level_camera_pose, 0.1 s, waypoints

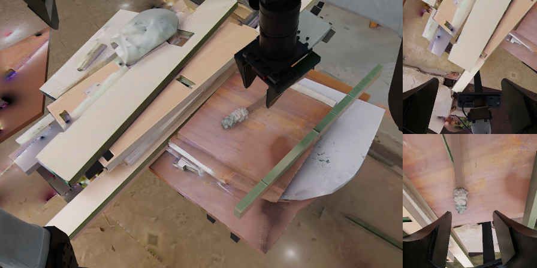R 89 459 434, 11 98 17, 59 7 -81, 58. L -248 244 378, 5 88 48, 99 1 -11, 87. Camera 551, -4 81 59, 100 5 0
R522615359511598517559507419058 L438561345505588548599501489087

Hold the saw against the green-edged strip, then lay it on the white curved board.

R518617360511598516555507417057
